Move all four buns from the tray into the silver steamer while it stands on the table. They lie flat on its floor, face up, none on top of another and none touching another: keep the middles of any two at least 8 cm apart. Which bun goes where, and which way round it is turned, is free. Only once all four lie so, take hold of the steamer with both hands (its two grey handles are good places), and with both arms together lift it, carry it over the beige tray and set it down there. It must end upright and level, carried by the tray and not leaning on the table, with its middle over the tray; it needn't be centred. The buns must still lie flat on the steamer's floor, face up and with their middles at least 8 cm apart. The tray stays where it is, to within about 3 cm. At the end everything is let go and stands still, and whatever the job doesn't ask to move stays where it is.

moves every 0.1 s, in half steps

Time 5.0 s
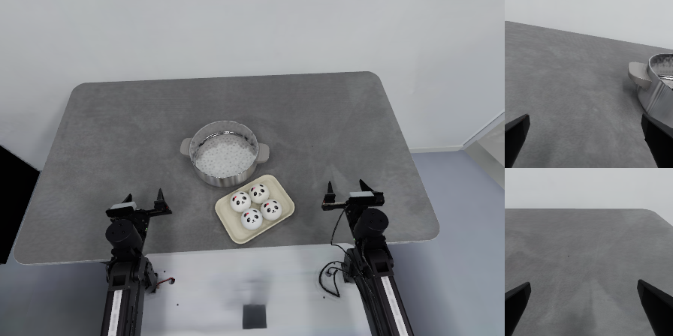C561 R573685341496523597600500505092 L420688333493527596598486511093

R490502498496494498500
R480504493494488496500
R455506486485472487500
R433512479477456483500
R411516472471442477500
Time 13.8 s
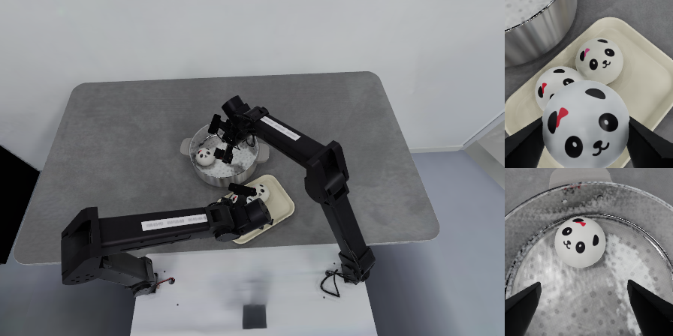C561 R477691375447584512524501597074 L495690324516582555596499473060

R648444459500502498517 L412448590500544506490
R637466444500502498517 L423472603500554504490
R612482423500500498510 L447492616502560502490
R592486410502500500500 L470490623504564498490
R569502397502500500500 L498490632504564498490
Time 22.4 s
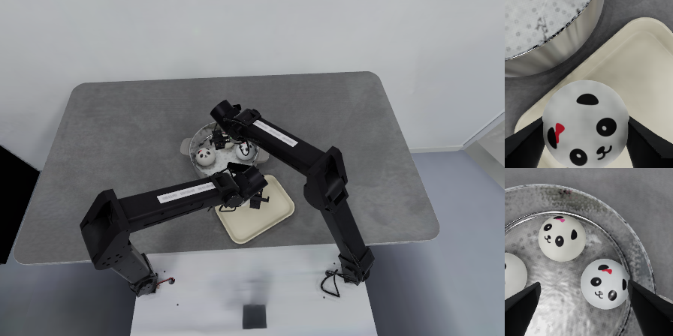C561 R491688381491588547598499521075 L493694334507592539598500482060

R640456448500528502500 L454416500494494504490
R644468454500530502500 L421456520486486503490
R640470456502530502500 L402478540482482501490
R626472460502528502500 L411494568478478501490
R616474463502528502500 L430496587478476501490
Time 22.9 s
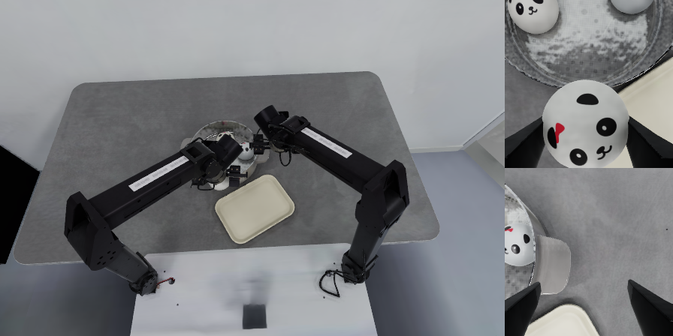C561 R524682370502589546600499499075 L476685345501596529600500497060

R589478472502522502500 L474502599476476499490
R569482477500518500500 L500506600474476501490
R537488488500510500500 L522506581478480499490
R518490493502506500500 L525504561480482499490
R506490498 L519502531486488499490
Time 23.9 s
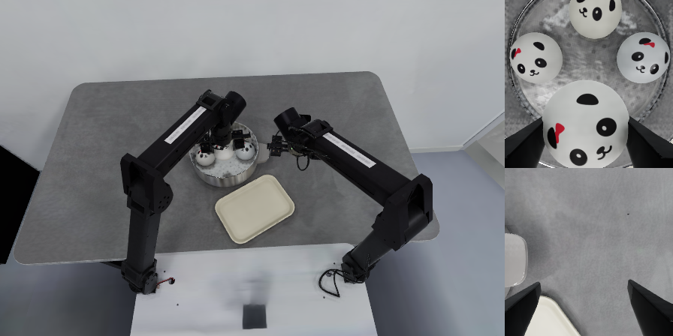C561 R536680366506589545599499489075 L478686369497599513599501515060

R502492502 L498502496
R502496502 L498502496
L500502496
hold
hold
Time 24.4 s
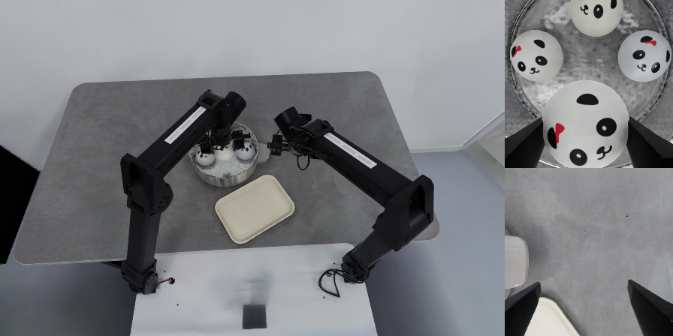C561 R536679366506589546599499489075 L478686368497599513599501516060

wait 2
L500514500
L502528500
L504552502
L508566504
L508564506504498498490
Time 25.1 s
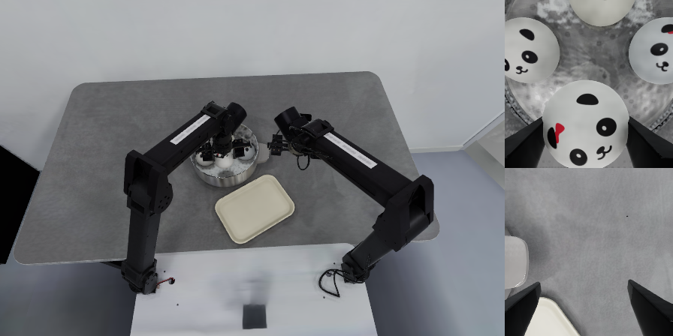C561 R536679366506589546599499489075 L478698367495599510599503516060

L510556508504498496490
L510546508
L508542506
L508526504
L506516504
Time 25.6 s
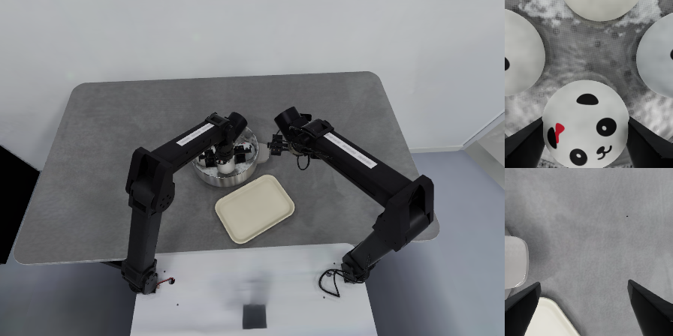C561 R536679366506589546599499489075 L479707368496599511599502517060

L506508502
L504504502
L504502502502500500517
L504502500502500500517
L502502500502500500513
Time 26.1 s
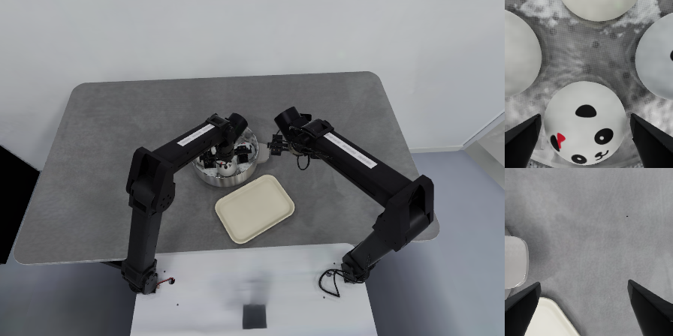C561 R536679366506589546599499489075 L479708368497599512599501517075

hold
L500478502
L500460500
R496500500500500500491 L486422501504504500500
R492500502500500500491 L472392503506506500500
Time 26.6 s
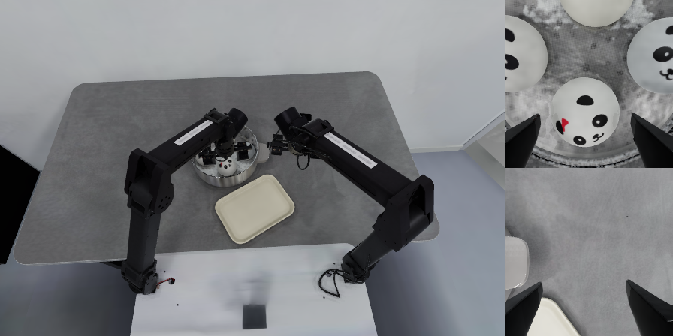C561 R536679366506589546599499489070 L479699368498599513599500516075

R468508509498500500494 L431396515516512503500
R441518511 L399420521524518503500
R415526516498498500500 L375456530532524505491
R401528518498496500500 L368474542538528504491
R415524516 L390486541538528504494
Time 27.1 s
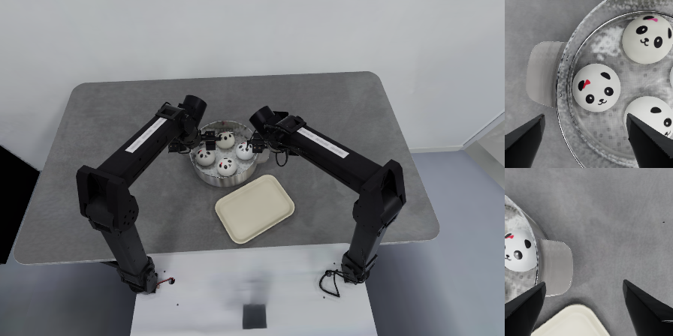C561 R521682370504588547600500492066 L456687372499596529600500505068

R437522511 L416486538534528502500
R472514507 L455486528524522499500
R490512502 L473486521518516499500
R498510498 L493490512510510498500
R500508498 L500490506506504498500
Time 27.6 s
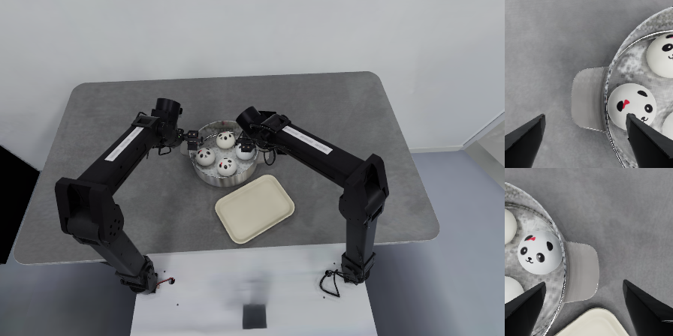C561 R512683372504588546600500492066 L443686377502590544600501493067

R500508496 L504492504
R500508496 L504492504
R502508498 L504492502
R502508498 L504492502
R500504498 L502492502
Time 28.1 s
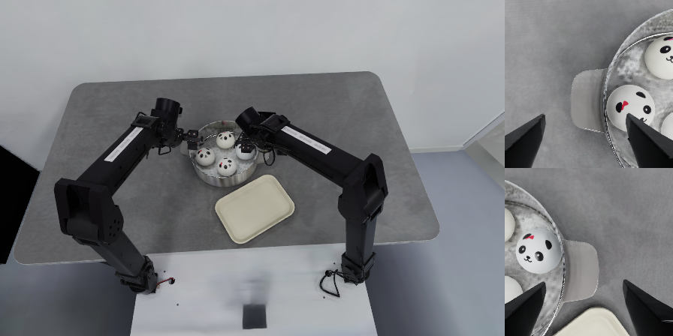C561 R512684372505589546600499491066 L443685377502589545600501493067

L502496502
hold
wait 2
R500512506 L500512506500502500500
R500524510 L501524512500504500500
R499548520 L501550522500506500500
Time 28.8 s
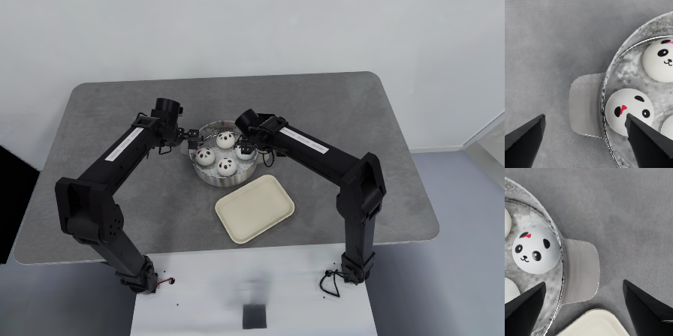C561 R512688372505589545600499491066 L443687379504589546600501491067

R497562528 L501572528498508500500
R495558528 L501570528
R493548524 L503556524
R493528518 L501538518
R493520512 L499528512
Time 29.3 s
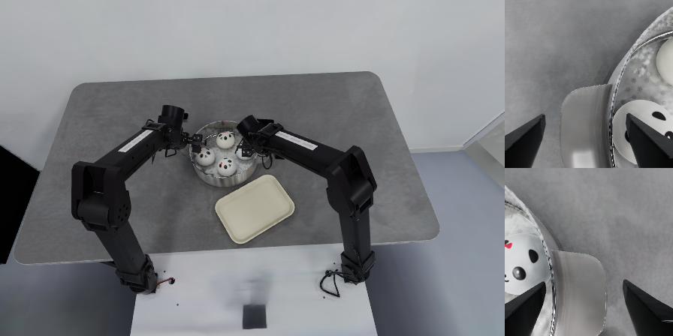C561 R512699377506589545600498490066 L444699384505589546599500487067

R496508506 L500518504
R496506502 L500512500
R496504500500498502460 L500510498498500500460
R496502500500498502460 L500510498498500500460
R496502500500498500462 L498510498498500500462
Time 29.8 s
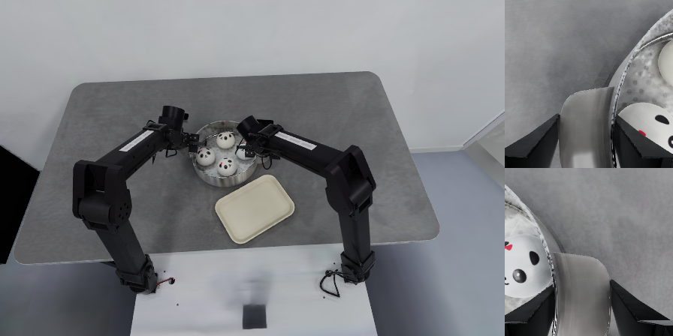C561 R512700377505589546600499491043 L444700385506589546599500487043

R498500502500500500473 L498510498498500500474
R498500502500500500473 L498508498498500500474
R500500500500500500473 L500508498498500500474
L500508498
L500508498
L500508498
L500506498
L500506498
L500506498
L500506498
L500506498
L500506498
R500492500 L500496498
R500482500 L500488498
R500458500 L500464496
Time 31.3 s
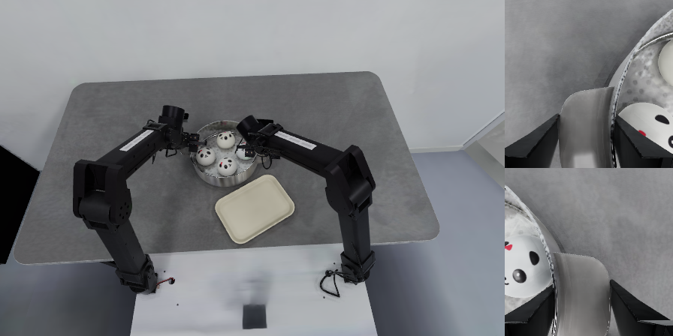C561 R512699377506589545600498490043 L444699384506589545599500487043

R498438500 L498442496
R500432498 L500432496
R504434494506500504490 L504430492506498502490
R513452475506500504490 L515448475506498502490
R520466461 L522462459506498502490
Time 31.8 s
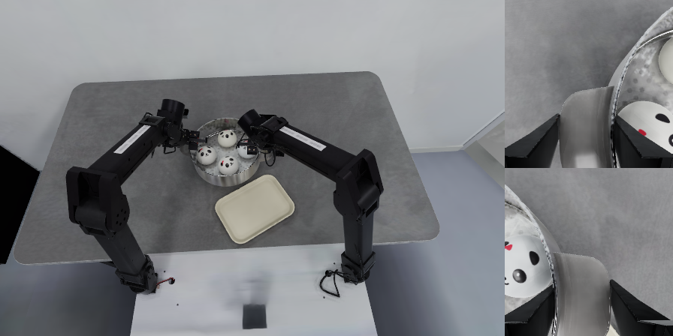C561 R515691372507590543600497491043 L447692380507591542599499486042

R531476439 L533474437506498502490
R537478428506500504490 L539474426508496502490
R544478416506500504490 L546474418510496502490
R546478414508500504490 L548474416510496502490
R546480412508500504490 L548474416510496502490
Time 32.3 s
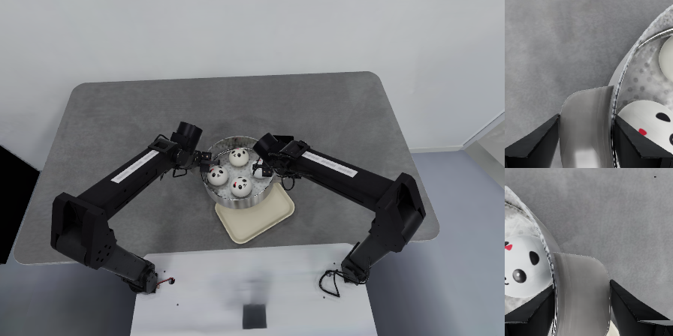C561 R527690351507590543600496491043 L459691358507591541599499485042

R544482414508500506490 L546476416510496502490
R538482422506500506490 L539478424510494502490
R533482429506500504490 L533478429508494500490
R525486443506500506490 L524480445510494502490
R520488455506502506490 L520482457510494502490
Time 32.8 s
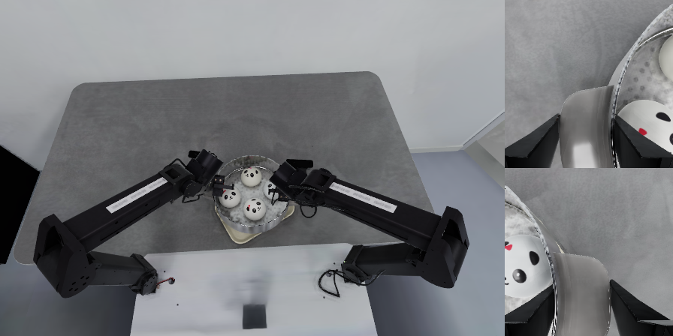C561 R537689333507590543600496491043 L469690339507591542599499485042

R513500471506502506490 L513496475510494502490
R507510480506500506490 L505504484510496502490
R498516496508500506490 L498510498510496502490
R494516506508502504490 L494510508510496502490
R494510510508502504490 L493504514510496502490
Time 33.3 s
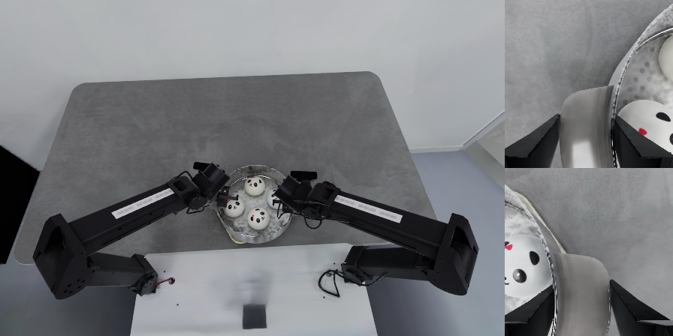C561 R539694328507590543600497492043 L471695334506591541599500486042

R494506510506502504490 L493500514510496500490
R496504508 L496500510508496500490
R496502504 L496500508506496500490
R496500502 L498500506
L498500504
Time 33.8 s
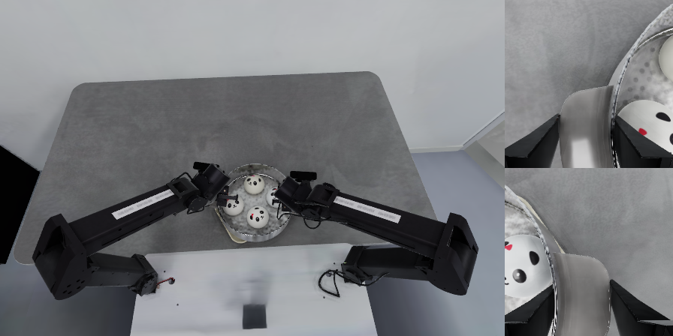C561 R539695329506589546600498491043 L471695336506589545599501485042

L496500504
R496500502 L496500504
R496500502500500502524 L498500504502496498525
R496502500502500502524 L498502504502496498525
R498500500502500502519 L498498502502496500521
R504498500 L500488506
